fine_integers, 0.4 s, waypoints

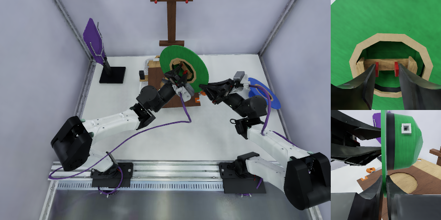R 284 -112 297, 55 78 31, 83 -56 -7, 4. L 333 -31 328, 67 -70 26, -35 -60 -72, 36. Camera -117 18 842, 47 4 -88, 0 -100 -4
28413,-11241,29712,-13389,-6378,-17859,387,33286,-3077,32794,-12897,13915,-24685,3603

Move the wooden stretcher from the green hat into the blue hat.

28413,-11241,29712,-13399,-6376,-17851,0,33257,-2825,32599,-12300,13104,-24537,0
